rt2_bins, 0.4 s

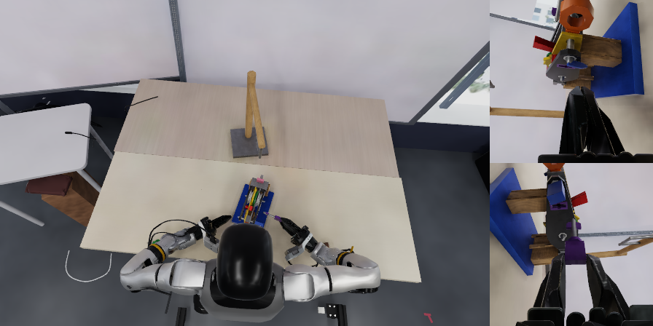R 218 -123 98, 61 79 6, 1 -9 100, 19. L 224 66 74, 54 -84 -8, -18 -2 -98, 0. Camera -91 8 1041, 49 1 -87, 7 -100 2

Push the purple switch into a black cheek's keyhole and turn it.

0 128 135 126 124 124 131 232 128 128 128 128 128 128 255
